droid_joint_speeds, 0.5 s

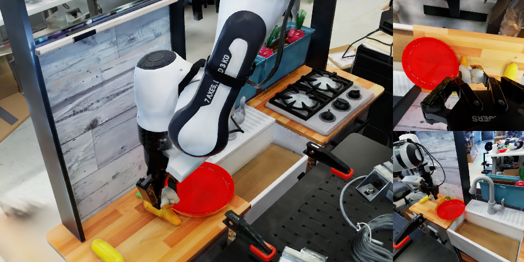R joints -5 51 14 -112 -35 161 28, 552 121 85, 0 0 -100, -15 99 0, 49. Camera 11 557 810, 56 -55 -62, -70 -71 0

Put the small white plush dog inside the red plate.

[-0.11, 0.01, -0.06, 0.02, 0.13, 0.03, 0.13, 0.89]
